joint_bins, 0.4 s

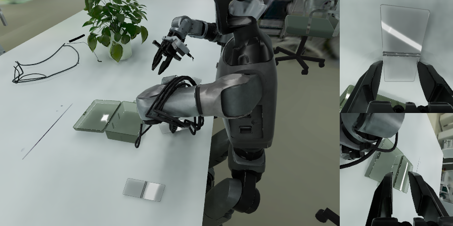R joints -26 -66 -1 -28 9 -9 64, 251 -89 197, 30 74 -60, 64 31 70, 21. L joints -89 20 -97 -14 3 46 -66, 188 -28 14, -1 -1 -100, -51 86 0, 50. Camera 48 526 563, 19 -73 -65, -97 -25 0

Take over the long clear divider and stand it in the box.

128 128 128 128 128 128 128 62 99 142 155 102 114 138 100 129
